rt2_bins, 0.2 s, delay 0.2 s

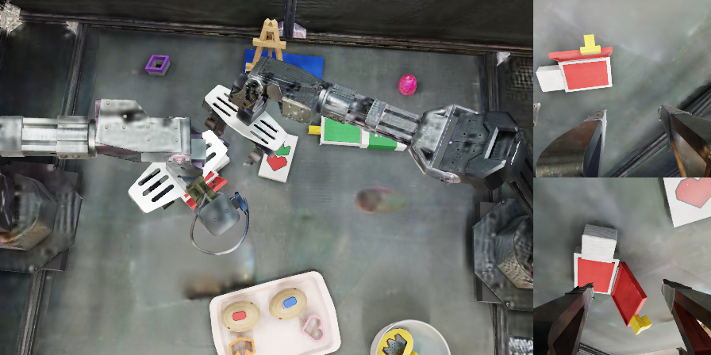R 139 88 90, -24 21 -95, -55 -83 -4, 57. L 44 168 182, -5 16 -99, -72 68 15, 44. Camera -149 16 1015, 25 1 -97, 7 -100 1

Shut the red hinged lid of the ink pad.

0 130 128 127 127 128 126 28 122 113 113 134 102 125 82
